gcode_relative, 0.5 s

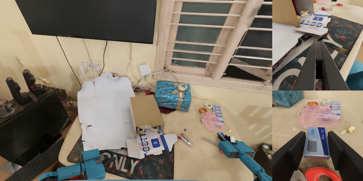R 494 -566 46, 90 -1 -44, -1 -100 0, 33. L 343 125 83, 41 -78 -46, -88 -47 0, 0. Base. Camera 60 -1 831, 75 0 -66, 0 -100 0

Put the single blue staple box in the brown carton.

T1 G91 G1 X-35.8 Y103.5 Z28.1 A-0.6 B0.1 C2.8 S27.2
